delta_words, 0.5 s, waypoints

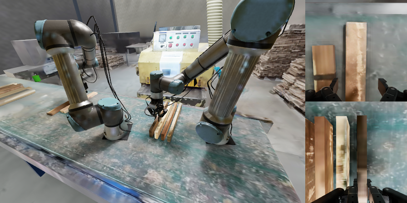R 13 528 654, 0 100 0, -93 0 36, 18. L -667 490 1031, 0 100 0, 93 -1 -37, 80. Camera 571, -2 51 86, 100 4 0

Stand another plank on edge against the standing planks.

R near 1 tipaway 0 close 18 L left 4 down 2 away 1 tipaway 0
